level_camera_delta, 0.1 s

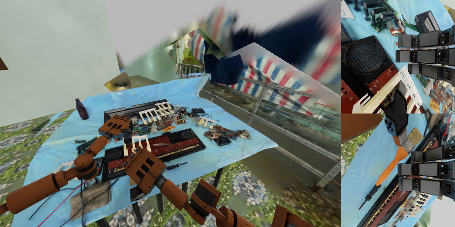R -143 560 333, 14 97 21, 1 21 -98, 13, tips -137 -55 128, -141 -97 114, -85 -97 111, -64 -122 100. L -294 540 581, -7 100 -6, -58 1 81, 10, tips -137 65 123, -133 103 113, -79 99 109, -57 124 99. Base. Camera 609, 0 50 86, 100 1 0

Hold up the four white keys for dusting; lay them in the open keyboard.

R490505479499495503498t500500500i500500500m501501500r501501500 L500500500500500500498t500500499i500500501m500499500r500500500 B500500500
